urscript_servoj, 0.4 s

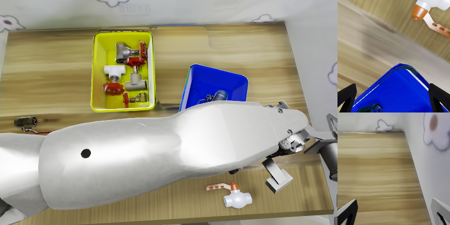R joints 32 -5 -4 125 -5 -27 -1, 439 -261 107, 92 -2 -39, -2 -100 1, 89. L joints 60 33 -90 -115 -22 20 80, 364 -36 112, -9 -11 -99, -48 87 -5, 89. Camera 342 171 605, 24 -6 -97, -4 -100 5
servoj([0.5501, -0.0811, -0.0653, 2.1848, -0.0936, -0.4654, -0.0117]) # right
rq_move(3) # right
servoj([1.0398, 0.5840, -1.5674, -2.0018, -0.3773, 0.3465, 1.3922]) # left
rq_move(3) # left

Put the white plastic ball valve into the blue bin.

servoj([1.0361, 0.5778, -1.6173, -2.0735, -0.4042, 0.3186, 1.4104]) # left
rq_move(1) # left
